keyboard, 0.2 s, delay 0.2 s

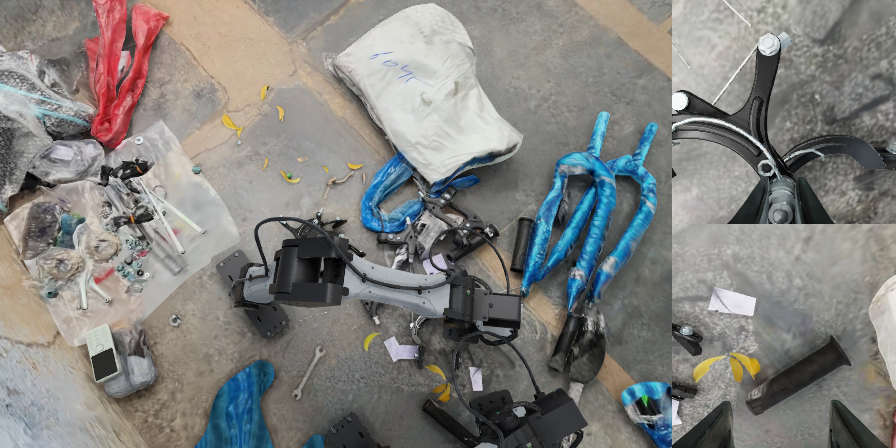R 277 911 -102, 16 99 5, 28 0 -96, 47. L 263 988 76, 31 95 -6, -16 -1 -99, 14. Camera 1068, 0 96 27, 100 0 0

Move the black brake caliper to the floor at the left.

L> r1 x14
